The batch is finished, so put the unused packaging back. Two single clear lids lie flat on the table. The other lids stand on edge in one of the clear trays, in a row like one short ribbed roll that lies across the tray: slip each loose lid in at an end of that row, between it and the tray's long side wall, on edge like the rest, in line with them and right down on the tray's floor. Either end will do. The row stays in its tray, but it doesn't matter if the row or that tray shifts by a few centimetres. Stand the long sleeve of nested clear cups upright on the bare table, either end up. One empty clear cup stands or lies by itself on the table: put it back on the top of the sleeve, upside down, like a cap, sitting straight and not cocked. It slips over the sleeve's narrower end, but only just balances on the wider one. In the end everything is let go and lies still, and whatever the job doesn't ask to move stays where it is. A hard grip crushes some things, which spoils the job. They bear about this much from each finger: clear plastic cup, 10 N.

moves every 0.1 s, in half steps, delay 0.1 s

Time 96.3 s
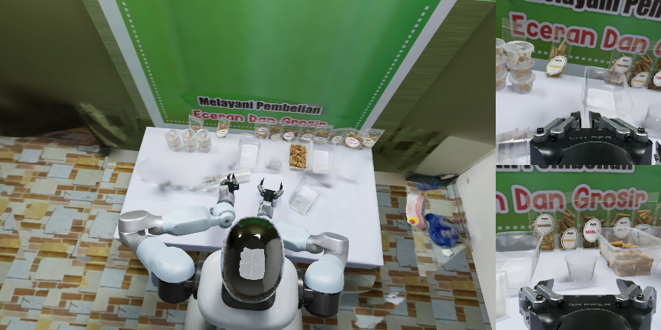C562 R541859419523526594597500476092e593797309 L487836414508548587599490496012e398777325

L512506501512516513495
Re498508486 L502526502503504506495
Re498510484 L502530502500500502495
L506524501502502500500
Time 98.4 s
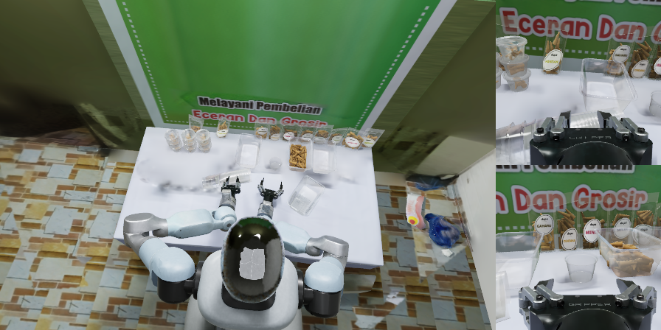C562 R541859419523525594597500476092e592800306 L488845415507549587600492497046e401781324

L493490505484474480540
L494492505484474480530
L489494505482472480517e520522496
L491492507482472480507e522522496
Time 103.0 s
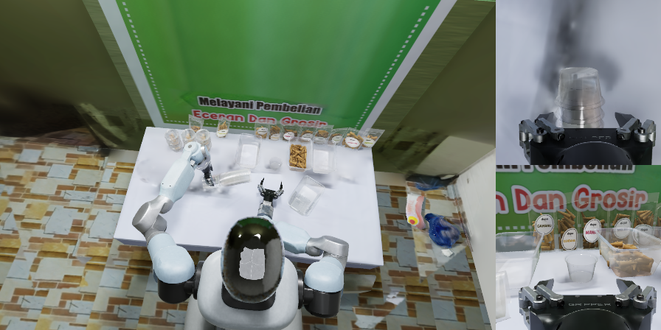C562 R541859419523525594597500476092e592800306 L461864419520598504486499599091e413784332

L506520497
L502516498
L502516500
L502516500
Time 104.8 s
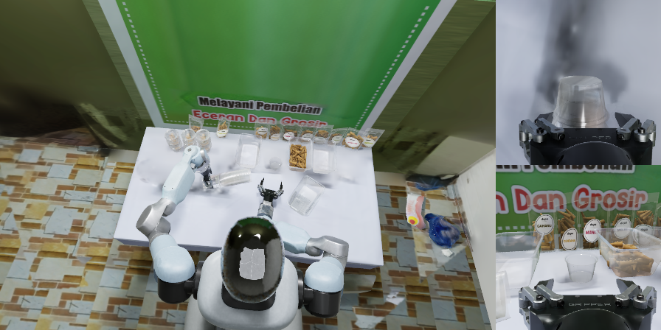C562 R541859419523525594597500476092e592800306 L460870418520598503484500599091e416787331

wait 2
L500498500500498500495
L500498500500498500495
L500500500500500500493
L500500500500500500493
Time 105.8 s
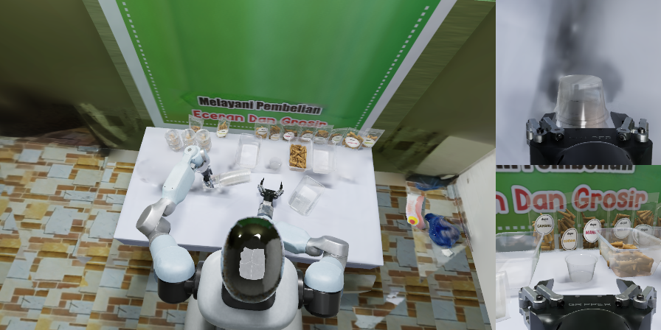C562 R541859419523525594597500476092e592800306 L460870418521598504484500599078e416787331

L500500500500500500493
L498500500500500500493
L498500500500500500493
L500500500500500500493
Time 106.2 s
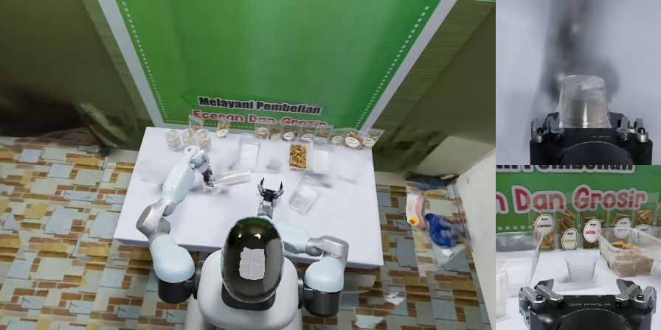C562 R541859419523525594597500476092e592800306 L460870418521598504484500599069e416787331

L500500500500500500495
hold
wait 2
L499488492500500500495
L498476484500500500506
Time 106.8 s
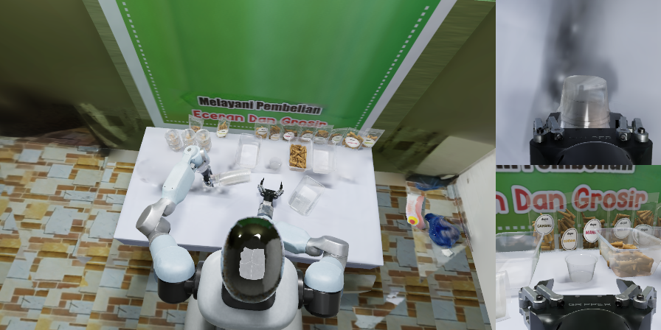C562 R541859419523525594597500476092e592800306 L460870418521598504484500599066e415787330

L499456474
L502444466502504502500
L503448471513516509500
L506460479522524516500
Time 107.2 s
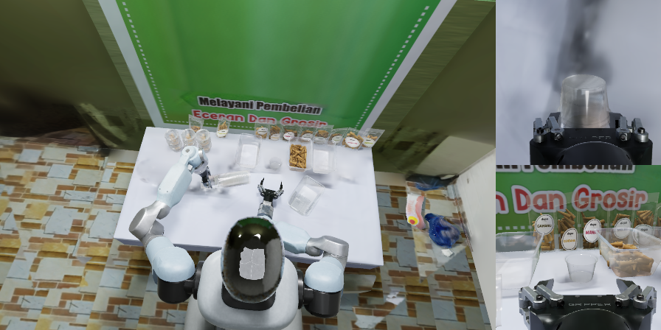C562 R541859419523525594597500476092e592800306 L459862413519598505486498599065e409786327

L510474483524528517500
L512478484524528517500
L513478486522528518500
L515478486522528518500
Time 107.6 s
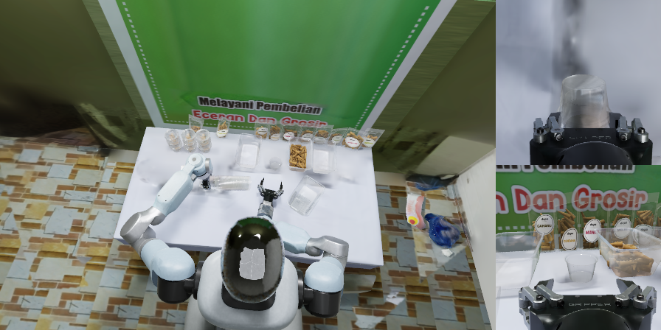C562 R541859419523525594597500476092e592800306 L459856410508598519505481598065e402784322

L515478488522528518500
L515480486522528518500e471478491
L519480488522528518500e473478493
L517480490524526517500
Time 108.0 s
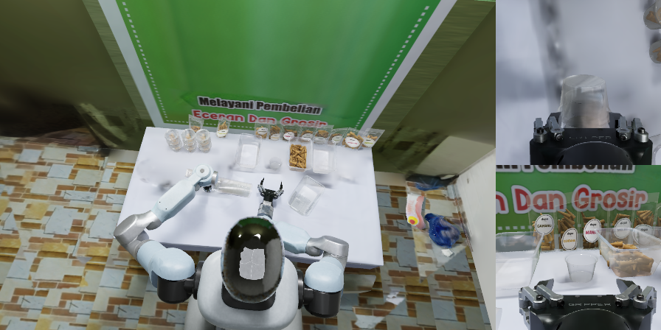C562 R541859419523525594597500476092e592800306 L461852408501594533526468591065e398782319

L521480492524526517500
L521484488522528518500
L523484487520528518500
L521484488520528518500
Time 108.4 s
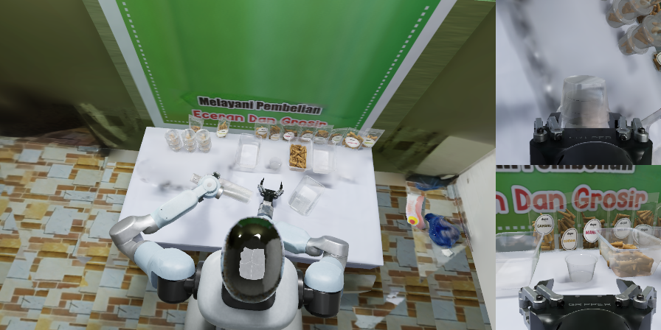C562 R541859419523525594597500476092e592800306 L463848408496587550547458577064e394779317

L523486489522528518500
L521486490522526518500
L523490487520526518500e496508482
L523488489520528518500e496510480
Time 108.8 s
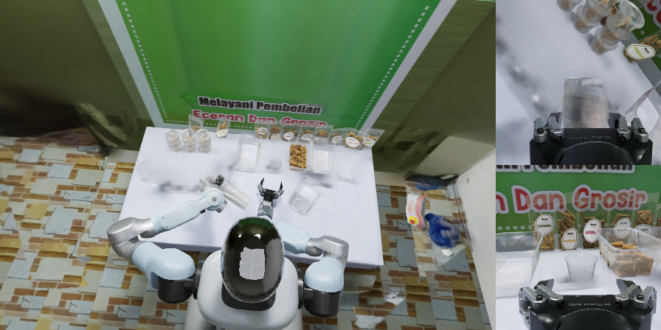C562 R541859419523525594597500476092e592800306 L467844408496576565566454559064e392778316

L523492489520526516500
L523490491520526518500
L523492489520526518500
L523490489520526518500
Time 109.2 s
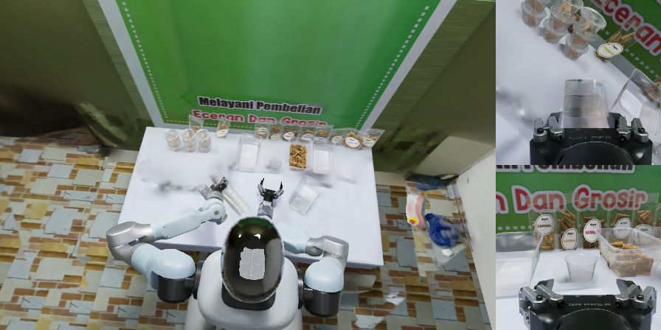C562 R541859419523525594597500476092e592800306 L471841407500564576581455538064e390778313

L519492492520526518500
L521492492520526518500
L519494492522526520500e492500483
L521494494522526520500e492502483
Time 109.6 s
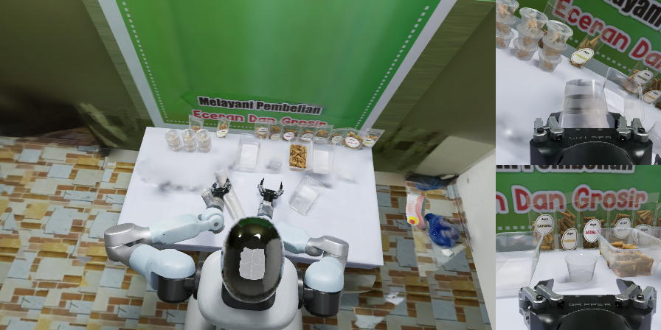C562 R541859419523525594597500476092e592800306 L476837407508551586591462514064e388777311

L517498492520524518500
L515496494520524518500
L516496496520524520500
L516496496520524520500
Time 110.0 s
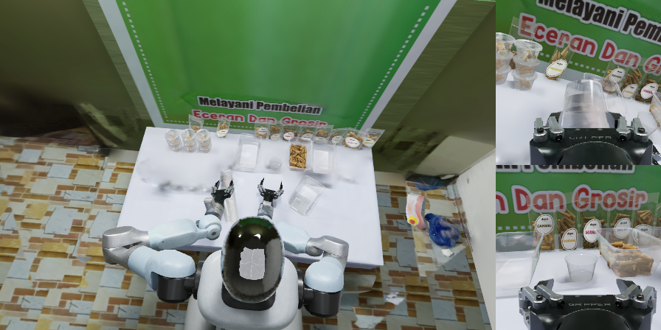C562 R541859419523525594597500476092e592800306 L481835406519538591596474491064e387776309

L516496498520524520500
L516494498522524520500
L522494497522524518500
L526496497522524518500
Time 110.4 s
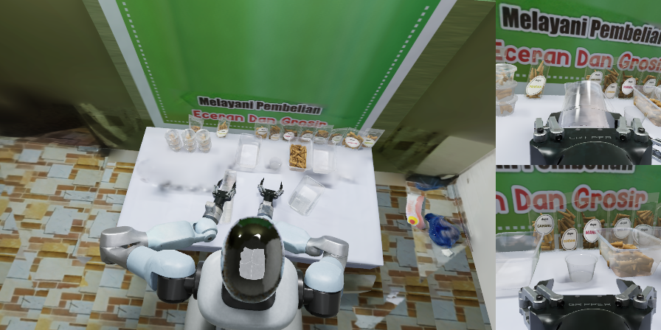C562 R541859419523525594597500476092e592800306 L486833405531527591595490471064e386774309

L518514500514514513500e507514495
L508530503505504506500e511522493
L508534499
L506528499
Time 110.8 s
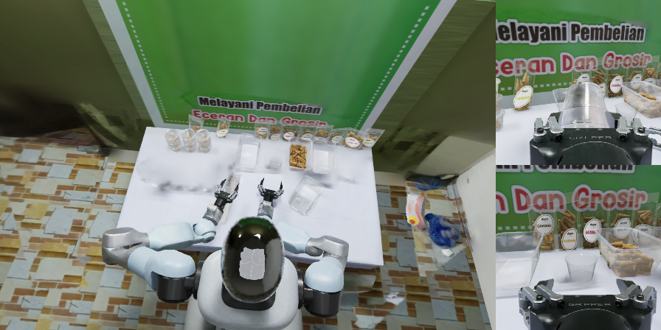C562 R541859419523525594597500476092e592800306 L489835405537522590592499462064e387776308

L504520500502502500500
L504518500
L502518500
L506514499
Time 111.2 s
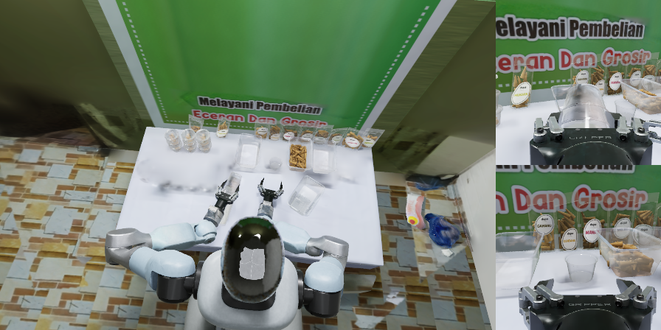C562 R541859419523525594597500476092e592800306 L490839405538521590592499461064e388778308

L506514497500502502500
L504514498
L502508500
hold
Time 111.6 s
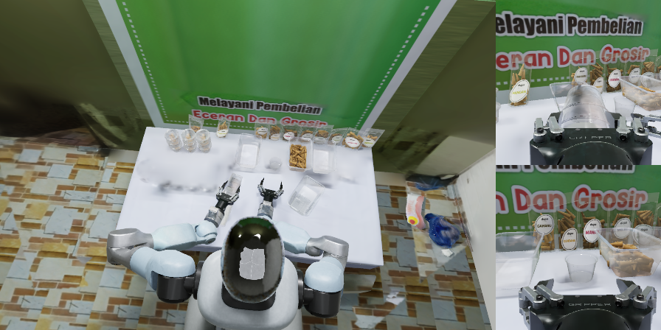C562 R541859419523525594597500476092e592800306 L491842405538521590592500461064e389780309

hold
hold
L497508506496496502500
L491514513492492503500
L479526527485482506500
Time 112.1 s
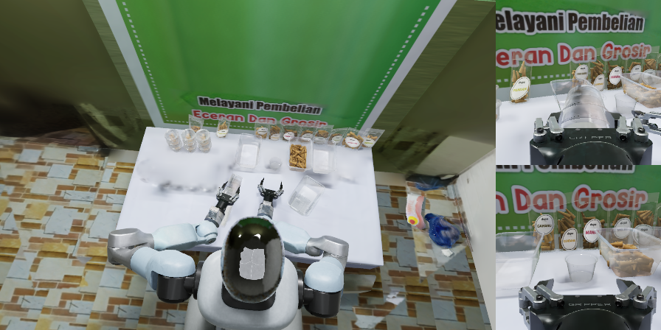C562 R541859419523525594597500476092e592800306 L490843405537524590592500462064e390780309

L468534538481476506500
L466534540478474504500
L460538539477474507500
L457538533478474504500
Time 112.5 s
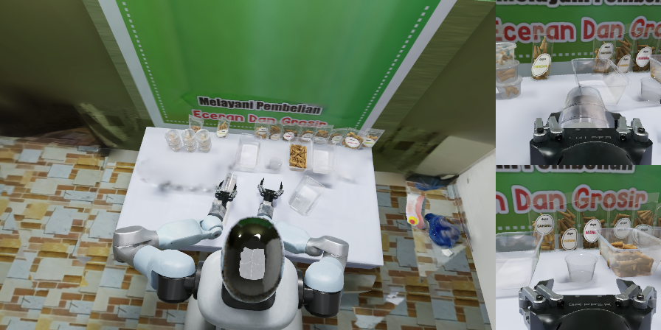C562 R541859419523525594597500476092e592800306 L483852411520539590598500478064e394783311

L455538531478474503500e524522501
L450544524476474503500e522524499
L446544520476472501500
L453540513480476500500
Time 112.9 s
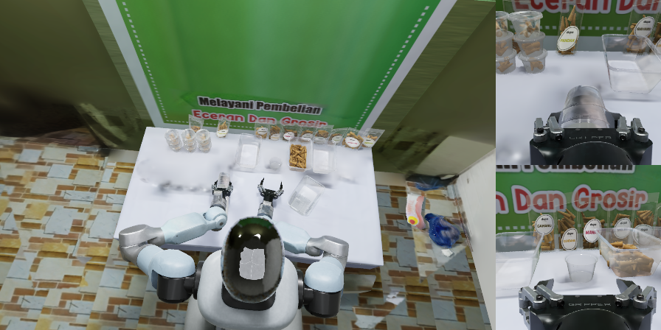C562 R541859419523525594597500476092e592800306 L474861416503555583600500497064e398786313

L459532511484480500500
L467526508486484500500
L470522505488488501500
L480518500492494503534
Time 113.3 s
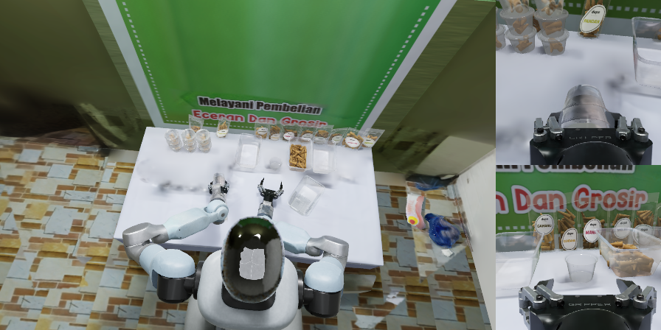C562 R541859419523525594597500476092e592800306 L468866418494564577600499509064e401788315

L486512498496496502534
L494504499500498500525
L498502498500500500508
hold
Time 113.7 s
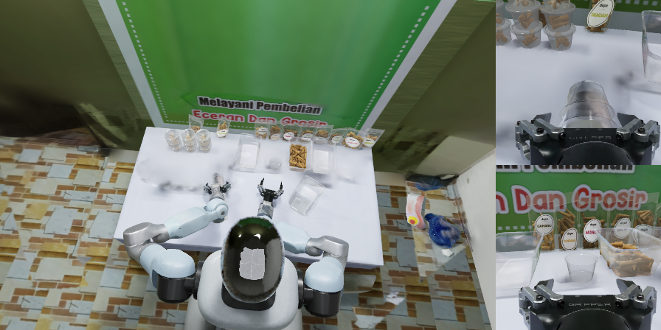C562 R541859419523525594597500476092e592800306 L466868418491566575599500511097e401788315

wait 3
L499496494492500499500
L501490490484500498500
L502476486477500497500
L508474479471500495500e497492506
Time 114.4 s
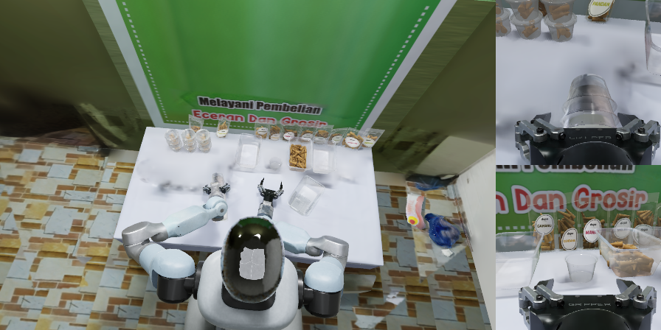C562 R541859419523525594597500476092e592800306 L465869415492573568599501511097e401787315

L507480475467500496500e501496508
L509486475467498494500
L509494473467500494500
L507496475469500495500
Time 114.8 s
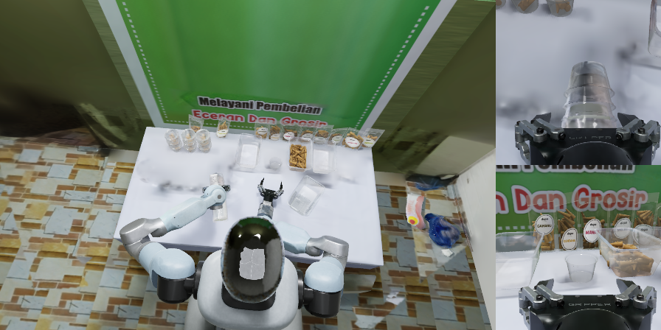C562 R541859419523525594597500476092e592800306 L466868408494588547599501511097e401786318

L501500474467498496500
L505504473467498496500
L502504480471498497500e505468544
L502504482475500497500e501460546
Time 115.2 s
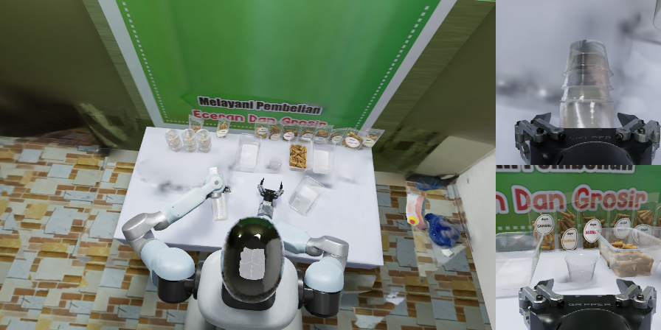C562 R541859419523525594597500476092e592800306 L468869401498597524599500511097e403784323

L493500491480500500500
L492500497490500501500
L500502496492500499500
L503504490488500499500e499466530
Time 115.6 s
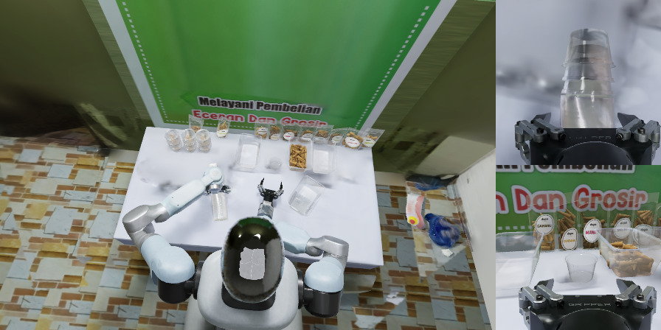C562 R541859419523525594597500476092e592800306 L468869398499599512599500511097e403779329

L501504490488500499500e498456538
L494500497490500501500
L493502493488498499500
L499502494490500499500
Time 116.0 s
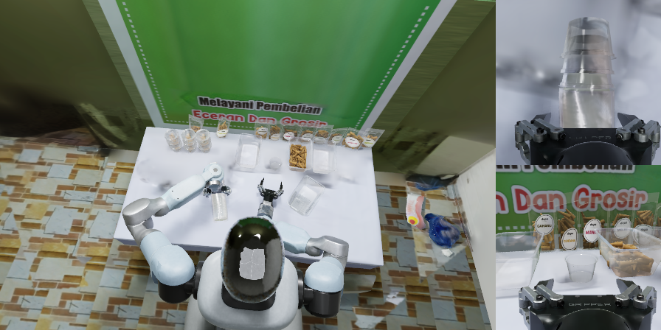C562 R541859419523525594597500476092e592800306 L468870395500600503599500511097e404773334

Le500474520
Le498476516
L494498505
L496500502
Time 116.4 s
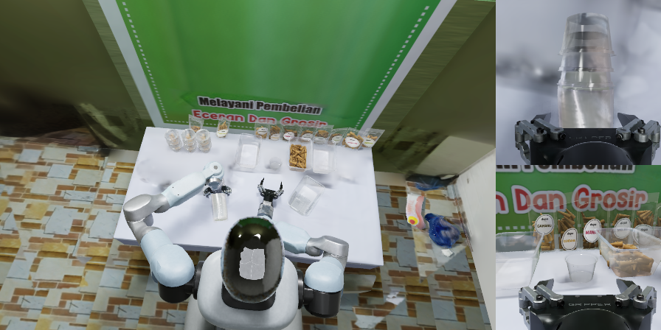C562 R541859419523525594597500476092e592800306 L469870395500600500599500511097e404771336

hold
hold
hold
L500500500500500500495
L500498500500500500495
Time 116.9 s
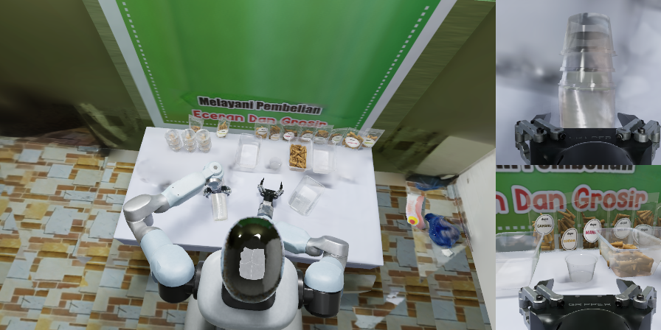C562 R541859419523525594597500476092e592800306 L468870395500600499599500511097e404771336

L500498500500500500493
L500500500500500500493
L500500500500500500493
L502500500500500500493
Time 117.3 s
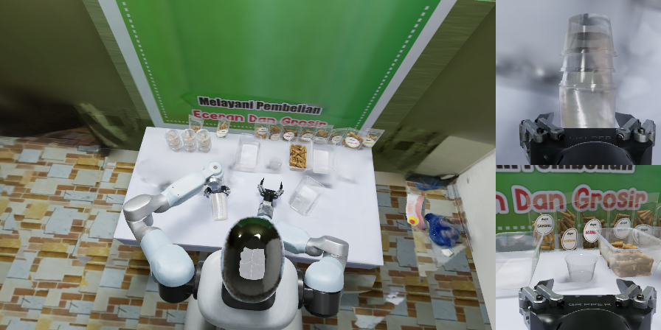C562 R541859419523525594597500476092e592800306 L468870395500600500599500511089e404771336

L502500500500500500493
L500500500500500500493
L500500500500500500493
L500500500500500500493
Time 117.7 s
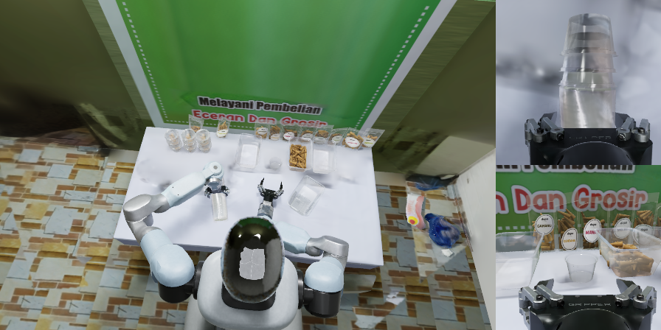C562 R541859419523525594597500476092e592800306 L468870395500600500599500511080e404771336

L500500500500500500493
L500500500500500500493
L500500500500500500493
L500500500500500500493
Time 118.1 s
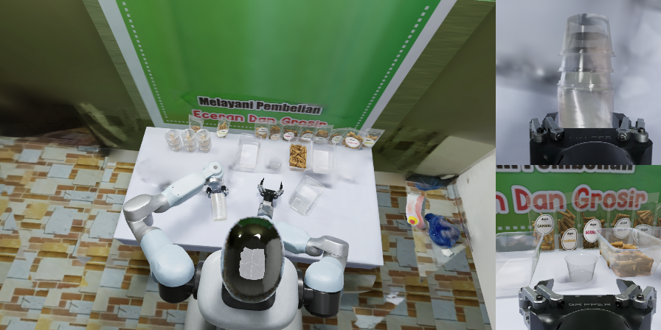C562 R541859419523525594597500476092e592800306 L468870395500600500599500511072e404771336

L500500500500500500493
L500500500500500500494
hold
hold
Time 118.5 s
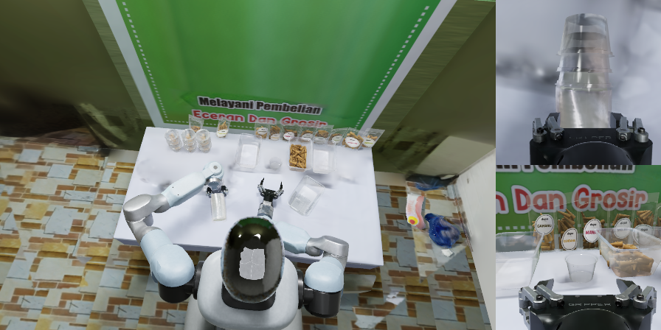C562 R541859419523525594597500476092e592800306 L468870395500600500599500511067e404771336

hold
L500486500500500500506
L500472500
L502448504504500500500
L507430505506500499500e475444513
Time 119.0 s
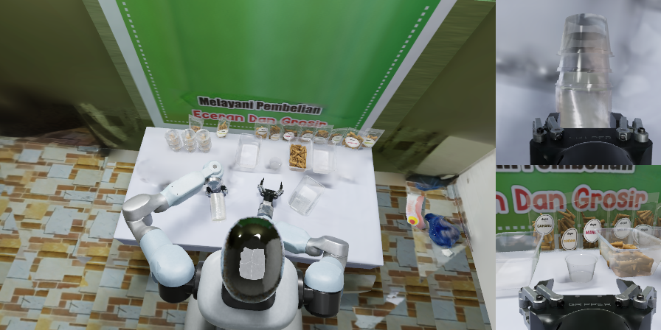C562 R541859419523525594597500476092e592800306 L467867394499600499599501511067e403769336

L509438507522504497500e462442500
L507452509536508498500
L511468493536510498500
L519472492536510496500
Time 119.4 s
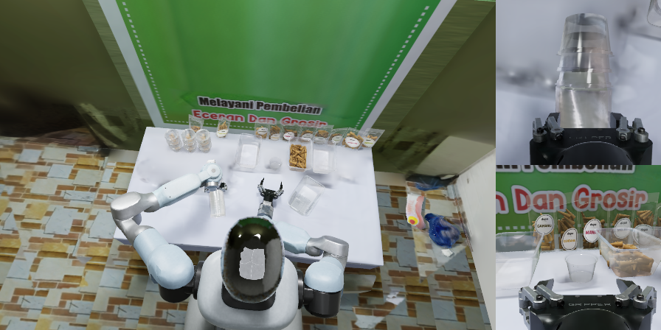C562 R541859419523525594597500476092e592800306 L467856397500598518600498510067e395761334

L519472494536510496500
L517474494536510496500
L522474496536510496500
L521476494534508498500
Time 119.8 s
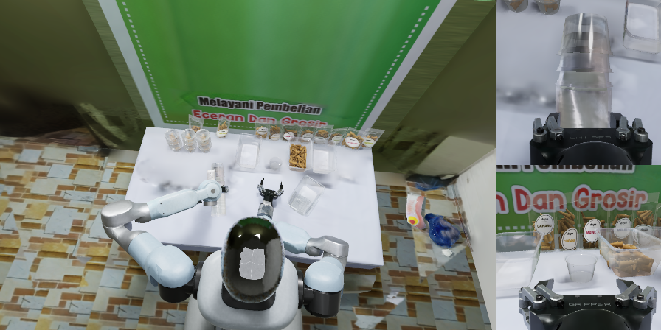C562 R541859419523525594597500476092e592800306 L470850399503590544600495503067e389761327

L522478496534508498500
L522480497536510496500
L520482496536508496500
L520482496534508498500
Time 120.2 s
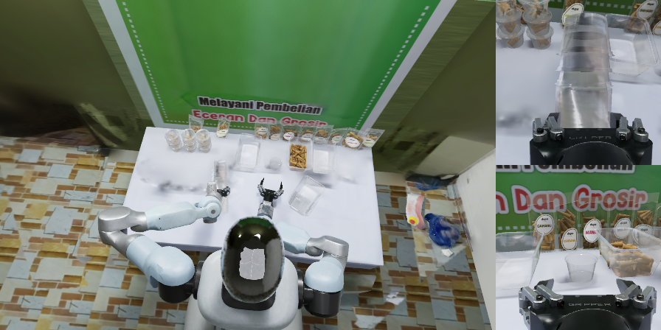C562 R541859419523525594597500476092e592800306 L473844401507574567600494496067e386763322

L524482497534508498500
L522484499534508496500e501532476
L522488497534508496500e505536475
L516488500534506498500
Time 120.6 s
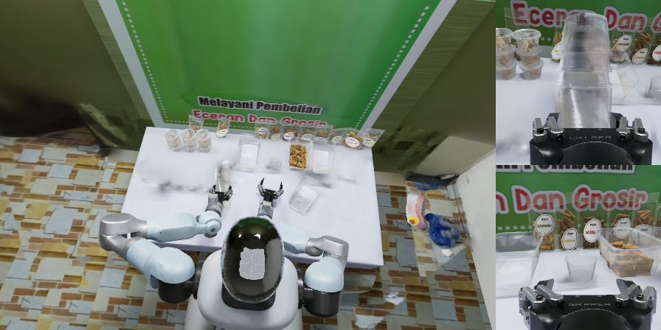C562 R541859419523525594597500476092e592800306 L478839402513553584599494489067e386767318

L517488504534506498500
L517488506536506498500
L517490506536506500500
L517492504534506500500
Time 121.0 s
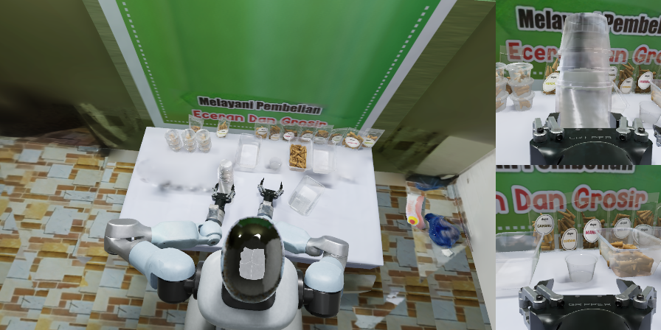C562 R541859419523525594597500476092e592800306 L482834403518528594598496482067e389773316

L519492508534506498500e526548481
L519492510536506498500e532554478
L511516509522502499500
L503536508506498501500
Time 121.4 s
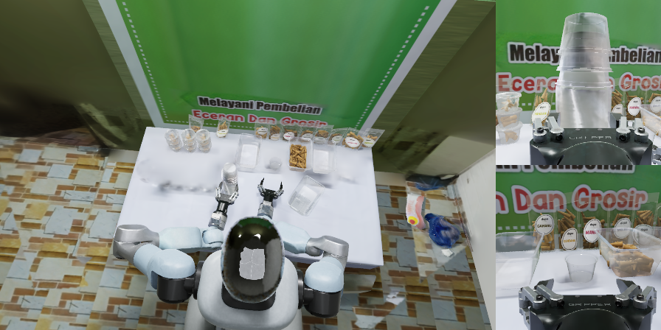C562 R541859419523525594597500476092e592800306 L487832404523504597597499477067e394782314

L503528506
L504522504e514524480
L504518504502500500500e509524477
L502516502
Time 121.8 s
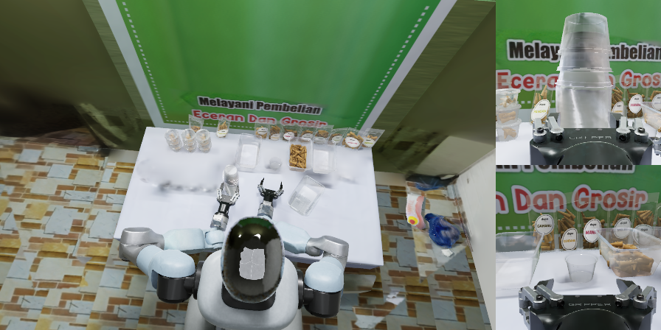C562 R541859419523525594597500476092e592800306 L487837405523502597597500477067e398786312

L502512504
L504510504504500500500
L504510504e508518481
L502512502e505518477
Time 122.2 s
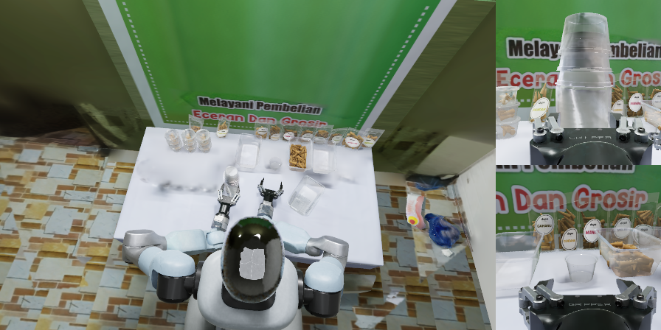C562 R541859419523525594597500476092e592800306 L488840406523500597597500477067e400789311

L498508500
hold
hold
hold
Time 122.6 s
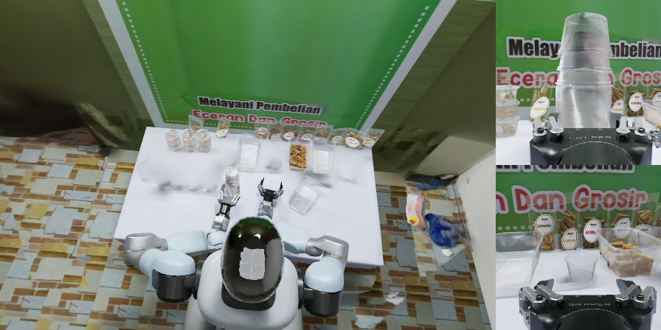C562 R541859419523525594597500476092e592800306 L488841406522500597597500478067e400791308

L500500498500502502537
L498498496500502502537
L498498496500500500528
L501496494500500500510
